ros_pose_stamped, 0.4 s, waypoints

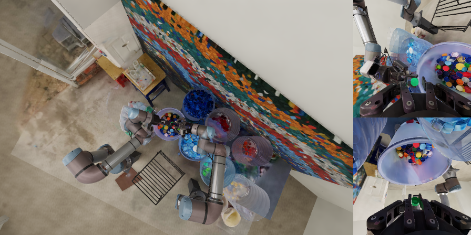R 517 108 341, -18 86 -47, -98 -20 0, 24. L 508 128 354, 16 -80 -57, -12 56 -82, 45. Camera 476 56 1569, 8 4 -100, 43 -90 0
right_pose: {position: {x: 0.5173, y: 0.1078, z: 0.3412}, orientation: {x: -0.663, y: 0.544, z: 0.399, w: 0.325}}
right_gripper: {position: 0.0235}
left_pose: {position: {x: 0.5083, y: 0.1280, z: 0.3536}, orientation: {x: -0.091, y: 0.882, z: -0.461, w: 0.045}}
left_gripper: {position: 0.0454}

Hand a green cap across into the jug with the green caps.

right_pose: {position: {x: 0.5273, y: -0.0496, z: 0.3601}, orientation: {x: -0.640, y: 0.654, z: 0.285, w: 0.286}}
right_gripper: {position: 0.0000}
left_pose: {position: {x: 0.5067, y: 0.1423, z: 0.3654}, orientation: {x: -0.089, y: 0.881, z: -0.462, w: 0.047}}
left_gripper: {position: 0.0452}
